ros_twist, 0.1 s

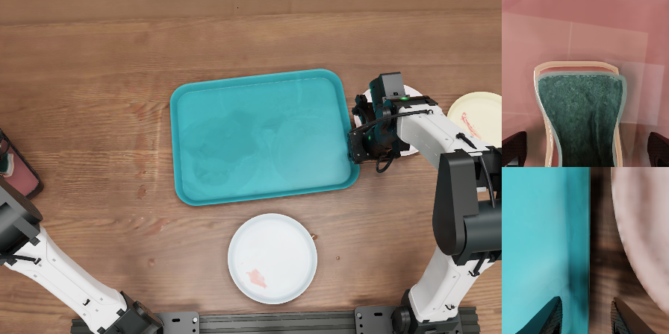R 355 -196 24, 5 18 -98, 8 -98 -17, 32. L 361 626 25, 7 34 -94, 98 13 12, 75. Camera 25 33 923, 33 1 -94, -3 -100 -2

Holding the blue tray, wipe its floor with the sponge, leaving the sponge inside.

right_twist: {linear: {x: 0.000, y: 0.000, z: 0.000}, angular: {x: 0.00, y: 0.00, z: 0.00}}
right_gripper: {position: 0.032}
left_twist: {linear: {x: 0.000, y: 0.000, z: 0.000}, angular: {x: 0.00, y: 0.00, z: 0.00}}
left_gripper: {position: 0.076}
